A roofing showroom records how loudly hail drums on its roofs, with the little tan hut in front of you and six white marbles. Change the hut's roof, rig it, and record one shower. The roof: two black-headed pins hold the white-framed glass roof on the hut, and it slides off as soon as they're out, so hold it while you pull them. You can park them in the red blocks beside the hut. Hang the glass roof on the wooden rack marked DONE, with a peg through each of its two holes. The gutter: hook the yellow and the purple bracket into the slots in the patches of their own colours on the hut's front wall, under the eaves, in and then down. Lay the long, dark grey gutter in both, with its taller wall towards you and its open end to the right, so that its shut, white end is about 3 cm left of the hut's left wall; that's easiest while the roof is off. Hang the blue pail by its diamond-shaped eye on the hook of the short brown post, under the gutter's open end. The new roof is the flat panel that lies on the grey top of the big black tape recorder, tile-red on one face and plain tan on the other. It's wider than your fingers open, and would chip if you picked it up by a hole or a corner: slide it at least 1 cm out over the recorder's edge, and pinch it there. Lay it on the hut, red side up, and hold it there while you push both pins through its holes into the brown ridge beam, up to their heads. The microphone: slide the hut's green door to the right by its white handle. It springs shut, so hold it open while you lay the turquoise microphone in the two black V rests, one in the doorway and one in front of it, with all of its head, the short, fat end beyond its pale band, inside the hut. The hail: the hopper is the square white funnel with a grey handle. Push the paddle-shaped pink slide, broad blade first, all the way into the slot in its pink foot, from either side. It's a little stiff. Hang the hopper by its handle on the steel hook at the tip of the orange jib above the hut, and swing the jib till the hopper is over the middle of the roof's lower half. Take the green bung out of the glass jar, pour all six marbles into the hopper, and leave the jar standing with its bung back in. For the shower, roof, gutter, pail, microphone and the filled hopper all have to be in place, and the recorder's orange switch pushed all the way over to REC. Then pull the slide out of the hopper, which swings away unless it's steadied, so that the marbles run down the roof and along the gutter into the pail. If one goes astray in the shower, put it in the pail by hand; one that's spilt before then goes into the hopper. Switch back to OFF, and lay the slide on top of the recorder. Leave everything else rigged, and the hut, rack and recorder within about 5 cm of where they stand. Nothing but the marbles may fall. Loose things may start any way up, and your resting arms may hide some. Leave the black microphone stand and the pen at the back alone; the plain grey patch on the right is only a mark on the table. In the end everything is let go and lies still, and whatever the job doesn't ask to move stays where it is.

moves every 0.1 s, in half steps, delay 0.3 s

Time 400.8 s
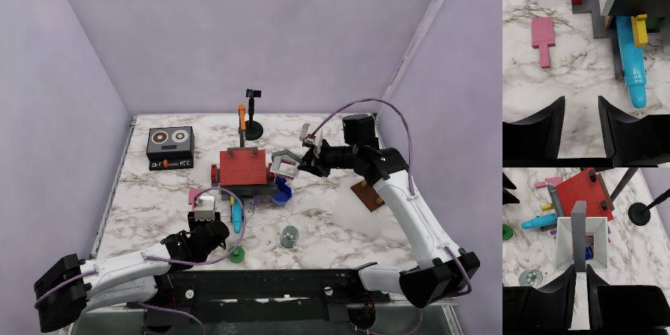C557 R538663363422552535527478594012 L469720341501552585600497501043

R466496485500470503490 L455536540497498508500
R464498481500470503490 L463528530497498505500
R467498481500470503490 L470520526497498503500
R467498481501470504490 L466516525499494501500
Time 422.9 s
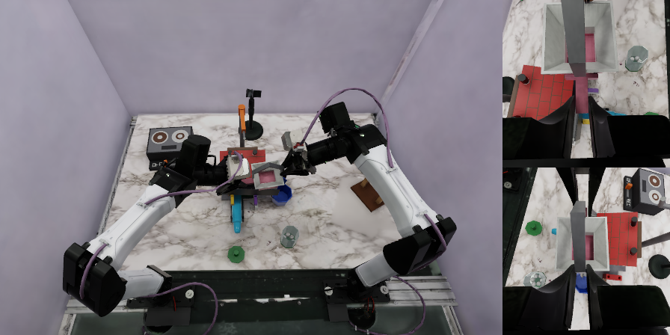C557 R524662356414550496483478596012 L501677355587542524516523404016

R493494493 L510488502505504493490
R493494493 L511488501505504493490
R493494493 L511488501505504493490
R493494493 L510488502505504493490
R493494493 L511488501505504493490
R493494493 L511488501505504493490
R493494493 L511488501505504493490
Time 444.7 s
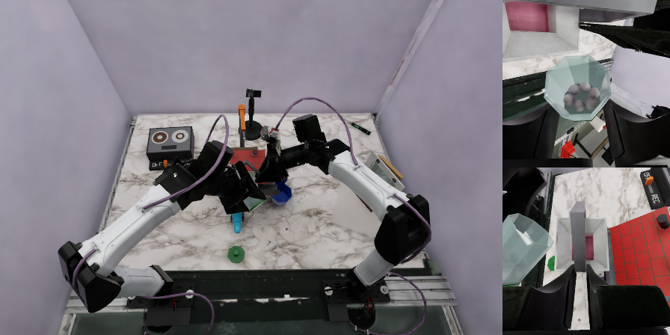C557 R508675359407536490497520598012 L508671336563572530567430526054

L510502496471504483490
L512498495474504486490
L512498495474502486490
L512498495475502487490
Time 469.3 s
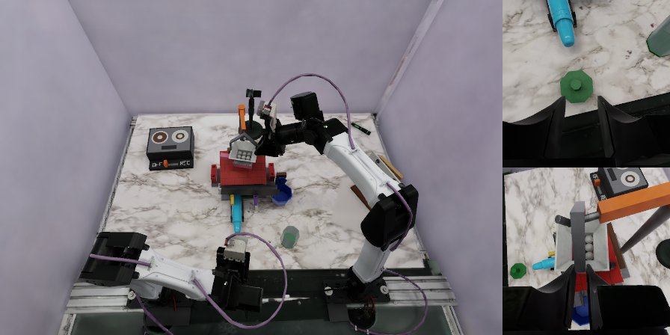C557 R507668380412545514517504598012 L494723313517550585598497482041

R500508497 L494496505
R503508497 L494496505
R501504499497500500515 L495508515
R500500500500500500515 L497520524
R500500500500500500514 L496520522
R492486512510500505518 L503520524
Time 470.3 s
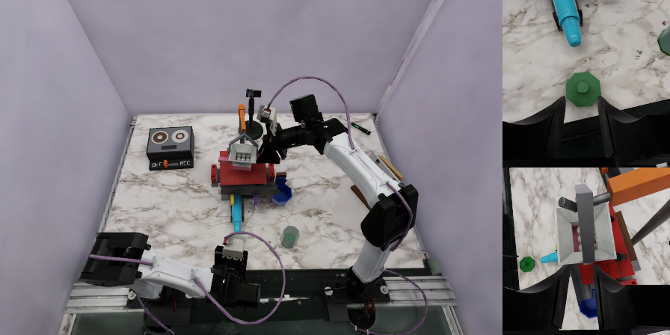C557 R509672377414550510517511598036 L493726315515550585599499483041

R484470527518500511500 L508514515
R484470527519500510500 L505516517501498501500
R484470527519500510500 L503518519
R484470527519500510500 L503516516
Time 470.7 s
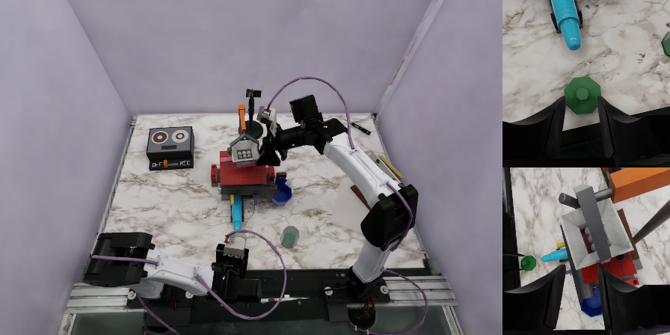C557 R509672376414551509517512598042 L493728317515550586599500483041

R485470529521502511500 L504512510
R485470529521500511500 L504508507
R485470529521502511500 L504504504
R485470529521502511500 L501504504
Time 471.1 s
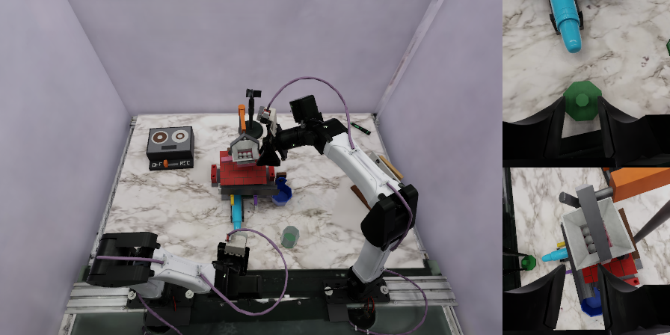C557 R509672376414551509517512598042 L493730319514549586599500484041

R485470529519500510500 L498504504
R485468529521502511500 L498504504
R485468529521502511500 L498504504
R485468529521502511500 L498504504
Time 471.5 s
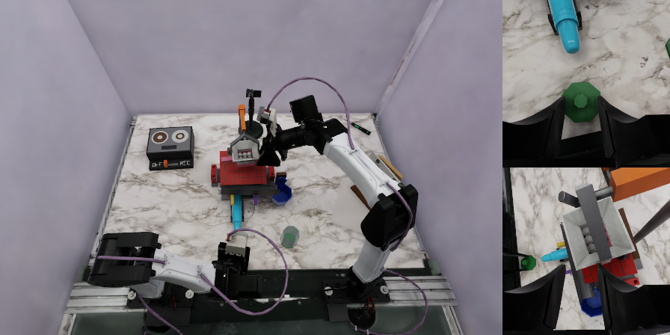C557 R509673376414551509517512598042 L494731319514549586599500484041

R485468529519502513500 L498504504
R485468529519502513500 L498504504
R487468528518500511500 L498504504
R487468525516500510500
R486468523516500510500
R486468523516500510500
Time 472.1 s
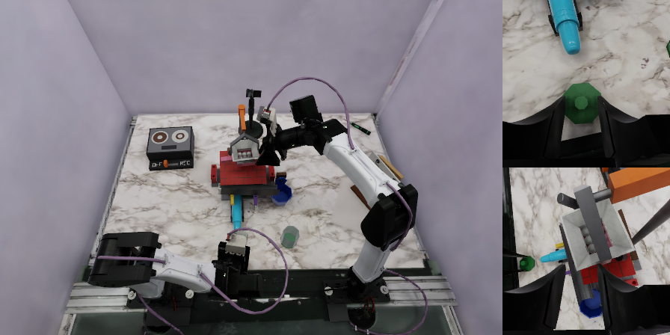C557 R509673377414550510517511598042 L494731320514549586599500484041

R486470523516500510500
R487468525516502510500
R487470525516500510500
R487470525516502510500
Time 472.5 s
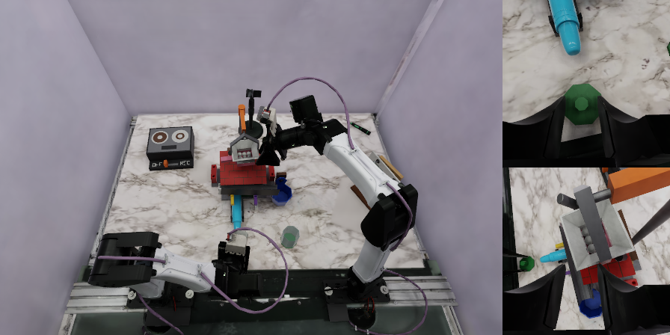C557 R509673377414550510517511598042 L494731320514549586599500484041

R487470525516502510500
R487470525516500510500
R487470525516500510500
R487468525516502510500
R487468525516500510500
R487470525516500510500
R487468525516502510500
R487470525516500510500 L500500500500500500460
R487470525516500510500 L500500500500500500460
R487470525516502510500 L500500500500500500473
R487468525516500510500 L500500500500500500485
R487470525516500510500 L500500500500500500485
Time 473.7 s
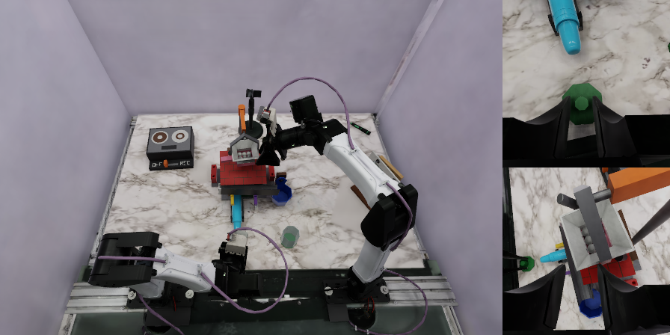C557 R509673377414550510517511598042 L494731320514549586599501484022

R487470525516502510500 L500500500500500500485
R487468525516500510500
R487468525516500510500
R487470525516502510500
R487468525516500510500
R487470525516500510500
R487470525516502510500
R486468523516500510500
R487470525516500510500
R487470525516502510500
R487470525516502510500
R487470525516500510500
R487468525516500510500
R487470525516502510500
R487470525516500510500
R487470525516502510500
R487470525516502510500
R487470525516500510500
R487470525516500510500
R487470525516502510500
R487468525516500510500
R487470525516502510500
R487470525516502510500
R487470525516500510500
R487470525516500510500
R487468525516502510500
R502476511512498508500 L496470498500500503490
R518484500507496505500 L492440499501500507490
R520486496505496503500 L493434498501500507490
R532486491504492504500 L504414499501502501490
R538478488507488507500 L507410496500506500490
R527460500513482515505 L523406499500514500490
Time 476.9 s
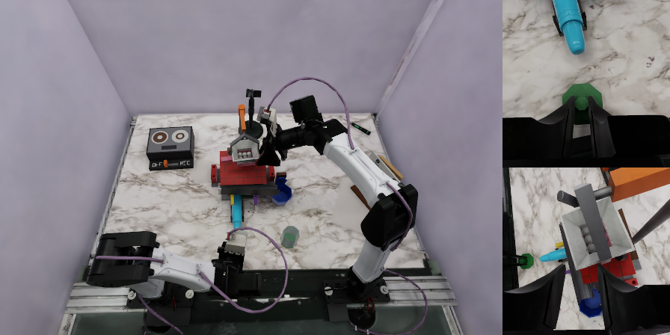C557 R510673377415551509517511598042 L492729320512550586599504484016

R512446513521480521505 L543404500502524496490
R496434525527476524500 L555406502502530493490
R487434530528480523500 L549424502500526494490
R488446535526482520500 L570432507502530493490
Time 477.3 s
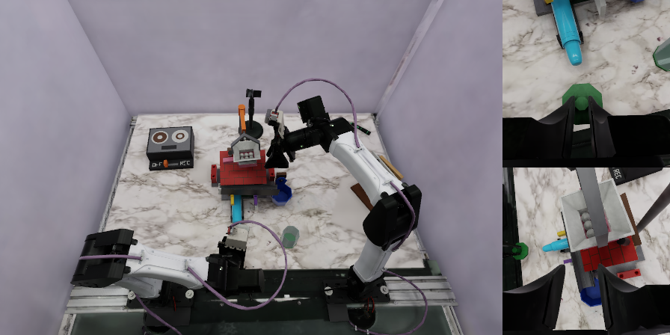C557 R516675375415552505514514598044 L495718320516550585598503481016

R495466534519486515500 L590436511502534490490
R499472535516488515500 L604438515505538488490
R499474533515492514500 L591444510504532486490
R497474524513494512500 L600448510504534486490
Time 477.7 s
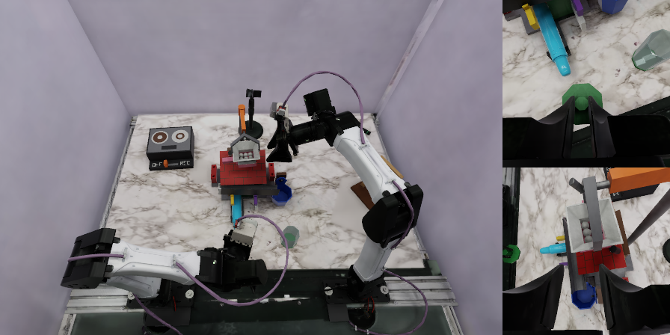C557 R516668378411546503506506600046 L500710321525550583595504469016

R492474518512494511500 L607448512504536486490
R489474515511494509500 L619444520504538486490
R490476516511496509500 L604446515502532485490
R490480516509496508500 L608446514502536485490
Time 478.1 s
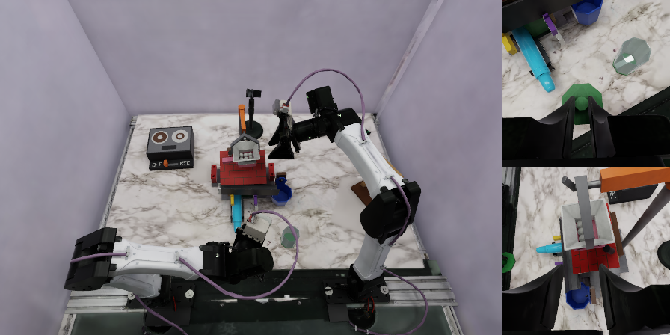C557 R518668380410544502504504600046 L509707323536550579590504456016

R490482516508496509500 L611448514502538485490
R490482516508496509500 L615450516502538485490
R489480518511496509500 L619442523503536482490
R490480519511496509500 L616434523503532479490
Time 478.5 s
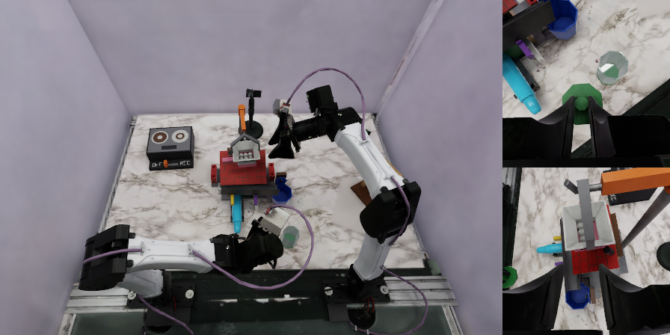C557 R517667380410544501503504600046 L521706327546551573583505444016

R490480519511498509500 L610428525503528476490
R490480519511498509500 L587432517504520478490
R490480519511498509500 L558458505503514482490
R490480519511498509500 L536478498504510486490
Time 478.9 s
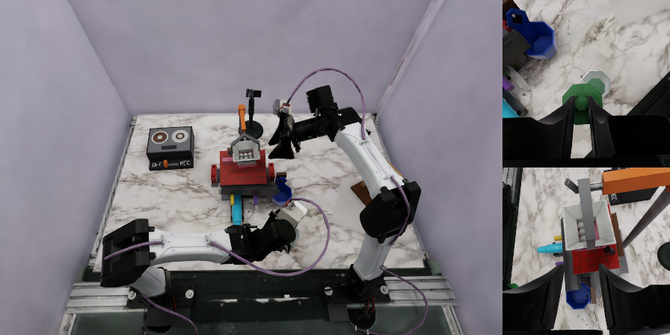C557 R517667380410544501503504600046 L533705331555552565574505433016

R490480519511498509500 L526488499502508487490
R490480519511498509500 L520494498501506489490
R490480519509498508500 L516500500501504492490
R492484518508498506500 L516500500501504492490
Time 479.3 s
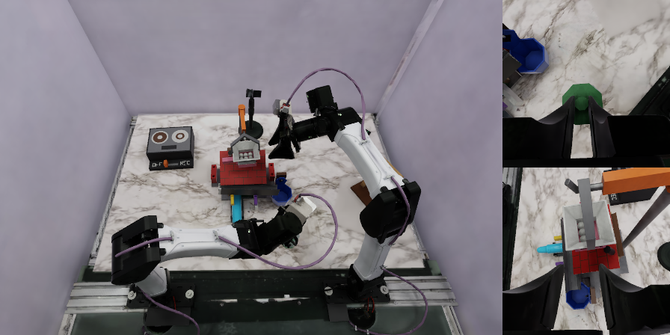C557 R517667380410543501503504600046 L539703333559551562571503429016

R495488512507498505500 L516498500501502492490
R497494508 L516496500502502490490
R498494507 L516496500501502489490
R498494507 L516492500501502489490
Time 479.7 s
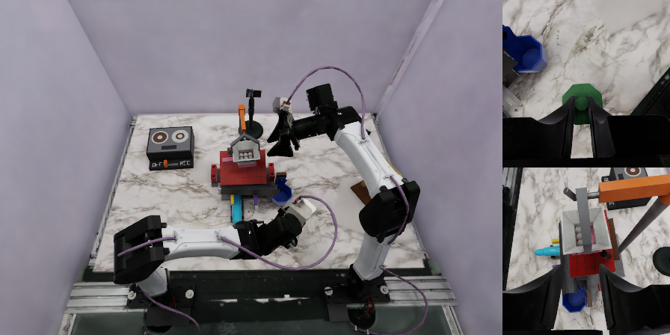C557 R516665381409541501502501600046 L538706332559552561570504429016

R499496508 L517486501501502489490
R499496508 L520480501502502487490
R499496508 L520478501502502487490
R499496508 L520478501502502487490
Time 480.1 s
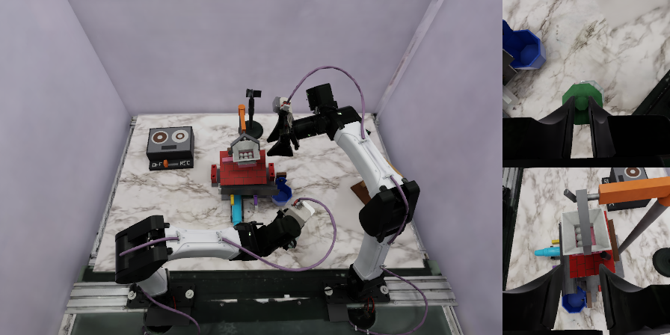C557 R516665381409541501501501600046 L538709332558553561570505429016

R498496507 L520480501501502489490
R498496507 L518480500501502489490
R498496504 L518480500501502489490
R498496504 L518478500502502487490
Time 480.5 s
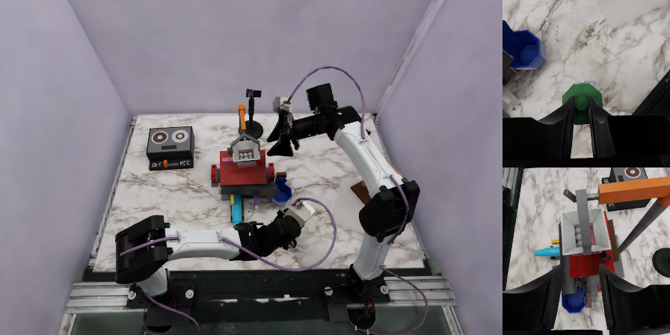C557 R516665381409541501501501600046 L538709332559553561570505429016

R500496503 L518478500502502487490
R500496503 L518478503502502487490
R500496503 L517478501501502489490
R500496503 L517478501501502489490
R500496503 L518478500501502489490
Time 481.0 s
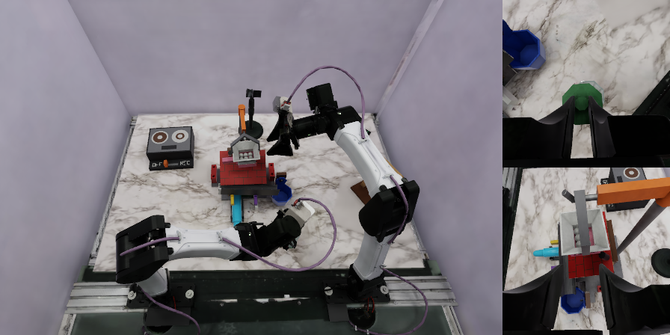C557 R516665382409540501502501600046 L538709332559553561570505429016

L518478500501502489490
L518478500501502489490
L518478500501502489490
L518478500501502489490
L518478500501502489490
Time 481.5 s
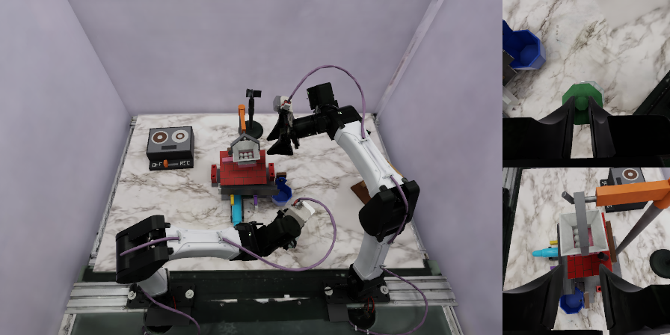C557 R516664382408540501501500600046 L538709332559553561570505429016

L516480500502502490490
L513482499501502492490
L508486501500502494490
L506490500
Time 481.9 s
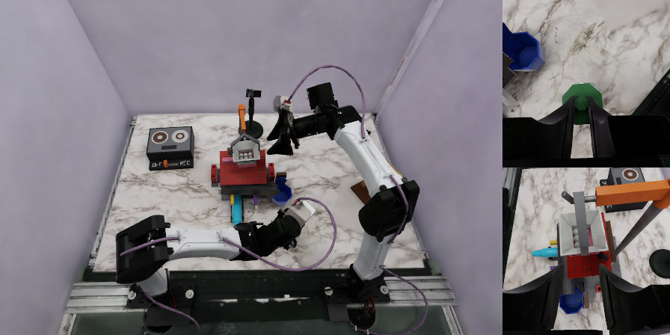C557 R516665382408540501501499600046 L539708332560552561570503429016

L504490502
L504490502
L501490501
L503490503
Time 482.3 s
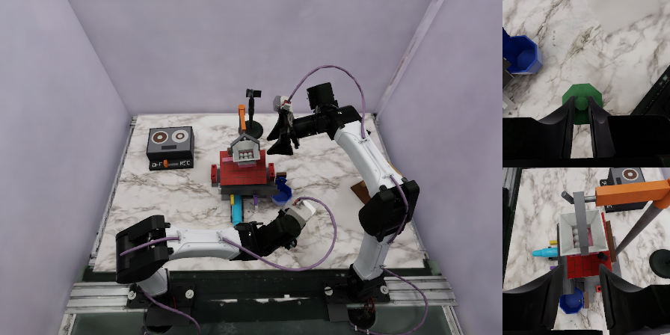C557 R516665382408540501501499600046 L540708332561551560569502428016

L504498502
L504506502
L504512502
L501516501
L497522500
L496524498
L497526500
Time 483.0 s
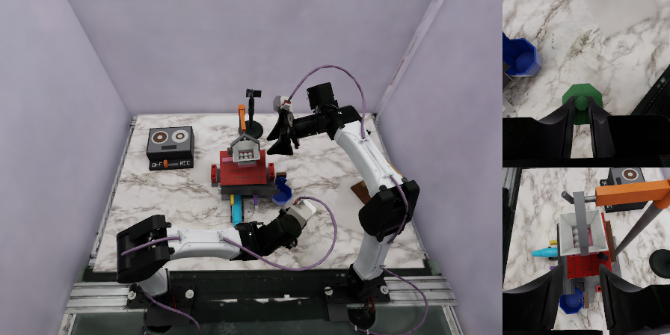C557 R516665382408540501501499600046 L541708332562549561569501428016

L497524500
L496518498
L494512500
L494508500
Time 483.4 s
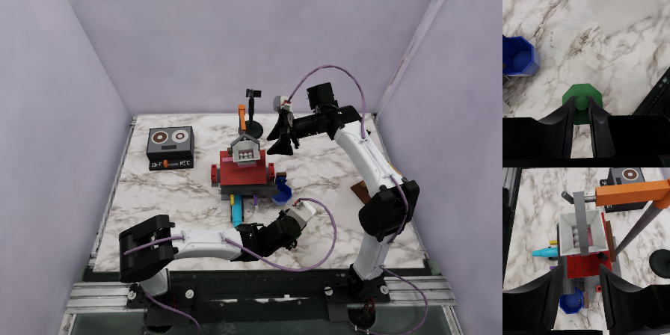C557 R516665382408540501501499600046 L541710332562549561569501428016

L494508500
L494508500
L494508500
L494508500
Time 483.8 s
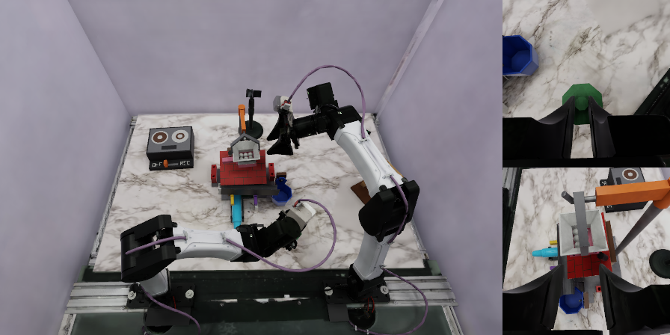C557 R516665382408540501501499600046 L541711332562549561569501428016

L494506500
L494506500
L494506500
L494506500
L496506498
L497506500
L497504500
L497504500
L497504500
L497504500
L497504500
L497504500
L497504500
L497504500
L497504500
L497504500
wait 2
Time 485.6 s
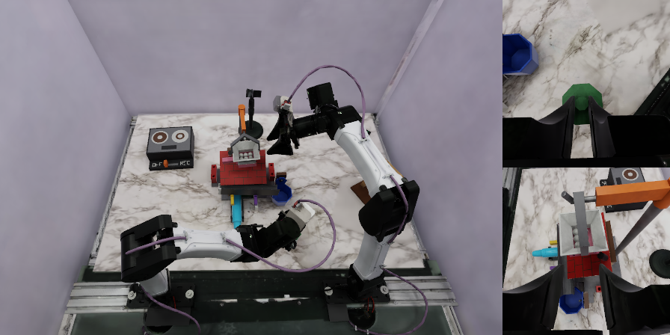C557 R516665382408540501501499600046 L541711332562550560569501428016

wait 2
L500506500
L500510500
L500516500
L501518501
L503516500
L504516502
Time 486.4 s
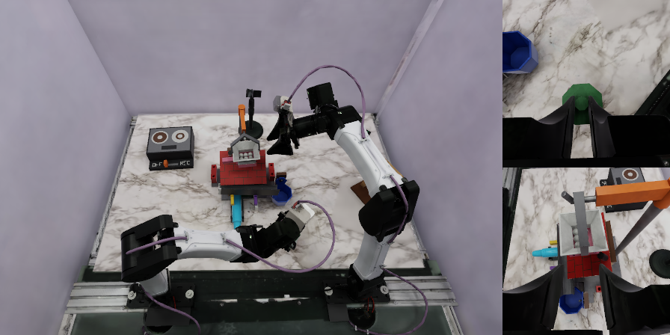C557 R516665382408540501501499600046 L540713332562550560569501428016

L501512501
L500508500
L499504501
L499504501
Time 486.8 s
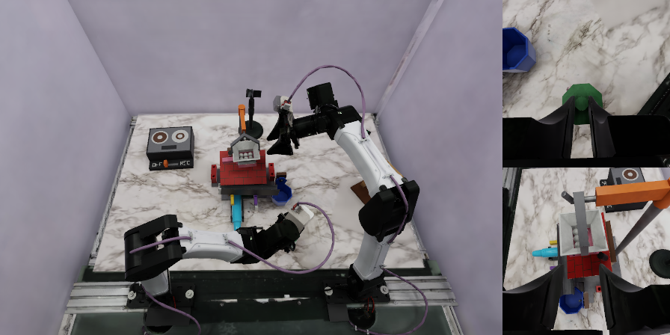C557 R516665382408540501501499600046 L540715332562550560569501428016

L499504501
L497504500
L497504500
L497504500
L497504500
L499504501
L497504500
L499504501
L497504500
L497504500
L499504501
L497504500
L497504500
L497504500
L497504500
L497504500
L497504500
L497504500
L499504501
L499504501
L497504500
L499502501500500500519
L499500501500500500519
L500498500500500500529
L500496497500500500513
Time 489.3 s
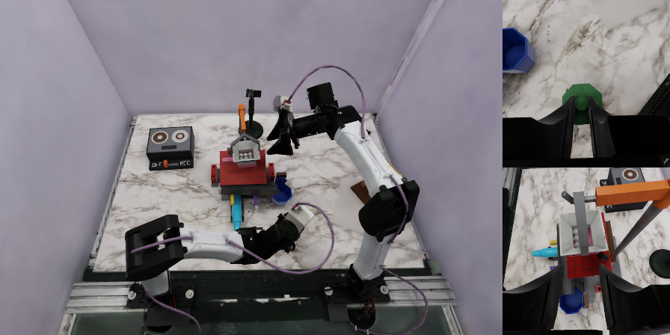C557 R516665382408540501501499600046 L541716332562549561569501428016

L478486484500498506509
L456474472498496510500
L430462469498490510500
L413448470498488507500
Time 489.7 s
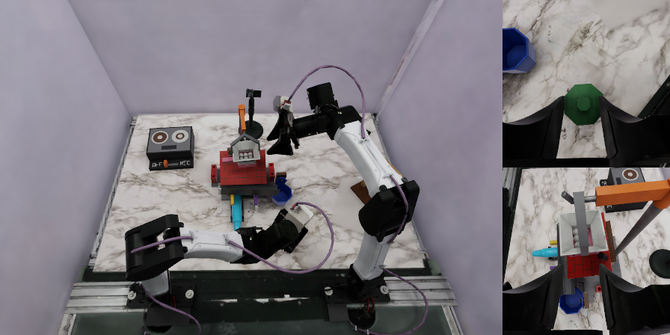C557 R516665382408540501501499600046 L540716333562549561570501428045

L429450480500488500500
L424464495499484499500
L417480506500480500500
L401490512499478501500
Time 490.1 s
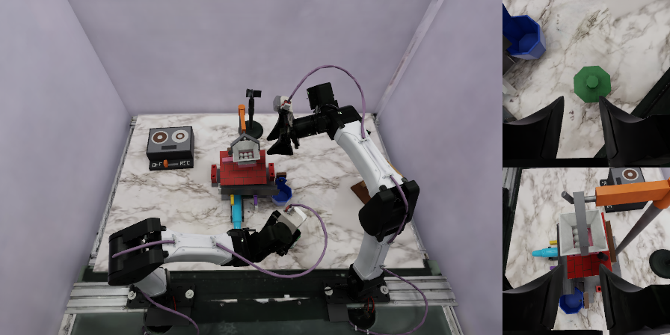C557 R516665382408540501501499600046 L532712330559552562571504430045

L423484512500480500500
L421478516500478497500
L418480513499480499500
L401488512499478501500
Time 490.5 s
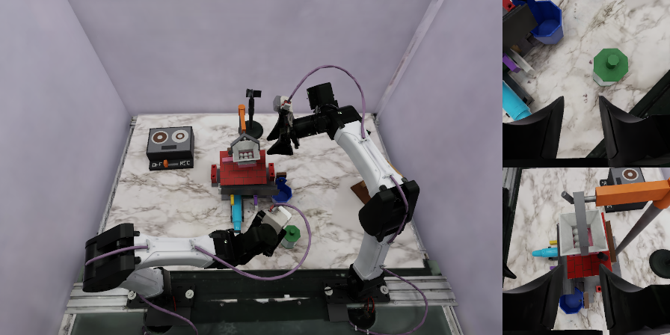C557 R516665382408540501501499600046 L520710329554553565575505434045

L420486509500482500500
L422486508500482500496
L419492508499482501500
L402494509498480504500
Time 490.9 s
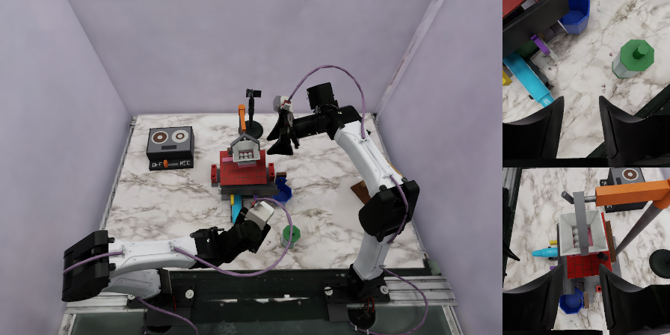C557 R516665382408540501501499600046 L508708331549552570580504440045

L423492507499484501500
L423492504497486503500
L418498503497488505500
L408502501495488507500
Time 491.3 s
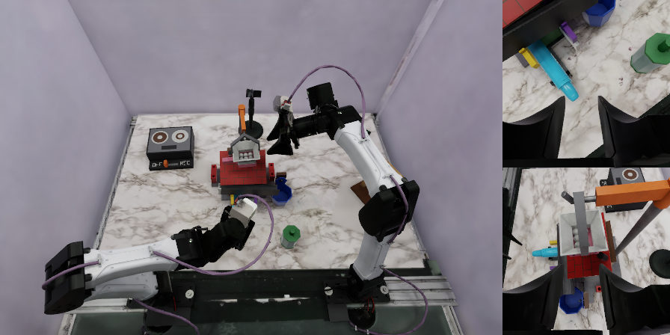C557 R516665382408540501501499600046 L497706333544552573584504447042

L405494501497490503500
L408490501497494500500
L421492501497496503500
L435488517501498499500
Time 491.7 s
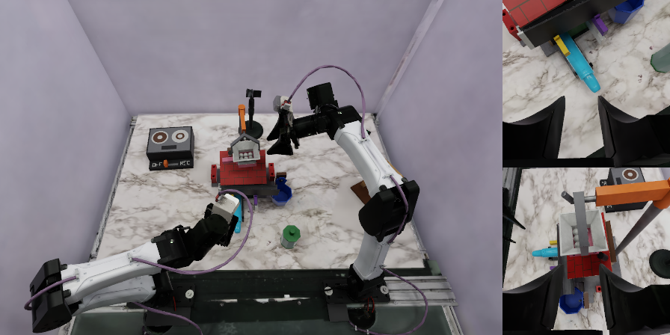C557 R516665382408540501501499600046 L485705335538552577589503454042

L453486534506500495500
L459486547509500492500
L467488559512500492495
L478484565512504492495
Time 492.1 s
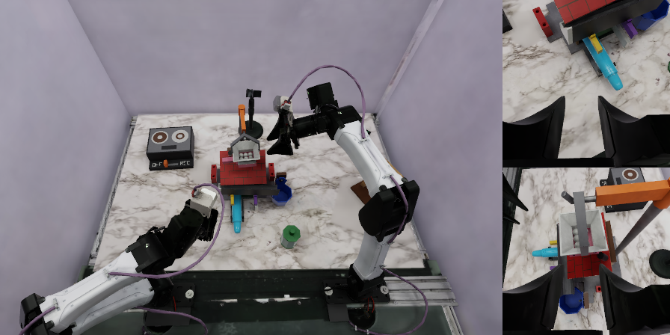C557 R516665382408540501501499600046 L472701338533549581593501462042

L480488574513502494500
L490490562512504495500
L489488560512502495500
L480482565514500495500
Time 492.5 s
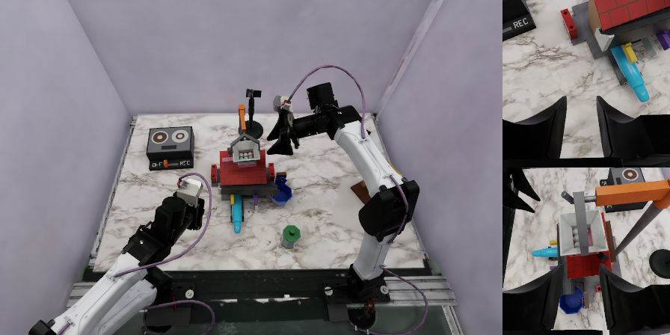C557 R516665382408540501501499600046 L461703348525548584596501471038

L468478576516494494500
L473476566516496494500
L477470568517496495500
L477458574522496494500
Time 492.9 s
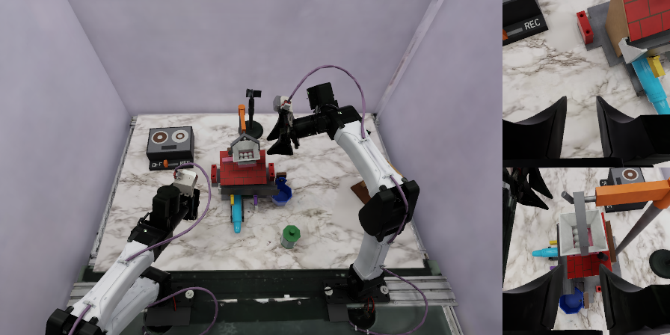C557 R516665382408540501501499600046 L455707357520549585597502476038

L468456587520492496500
L474450579520496496500
L473444585523496496500
L469448586523494496500
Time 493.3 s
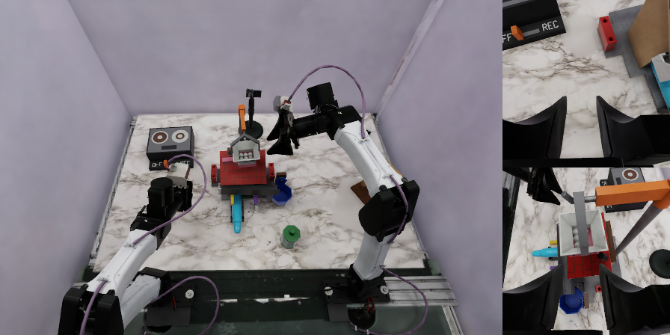C557 R516665382408540501501499600046 L448711365513550586599501484038

L460462591520492498500
L468464579517494498500
L469462580517494498500
L465460584517494498500
